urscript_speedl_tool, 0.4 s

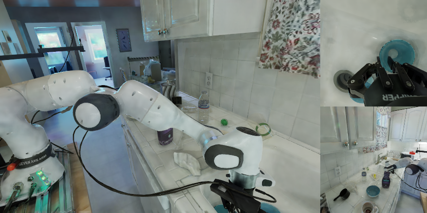R 226 615 353, -7 98 -19, -68 9 73, 28. Camera 476, -3 39 92, 100 8 0

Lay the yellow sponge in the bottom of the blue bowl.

speedl(in_tool([0.000, 0.000, -0.001, 0.00, 0.00, 0.00]), a=5)
rq_move(173)
